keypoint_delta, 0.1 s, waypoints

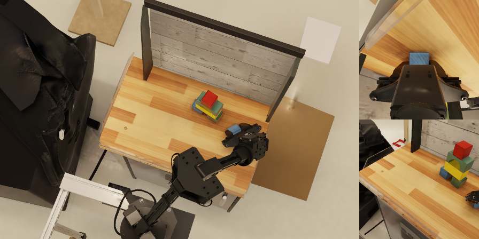R 141 1421 351, -22 87 45, -89 1 -46, 29. Camera 1442, 0 97 26, 100 0 0

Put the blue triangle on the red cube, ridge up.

R497458502473501485525500511
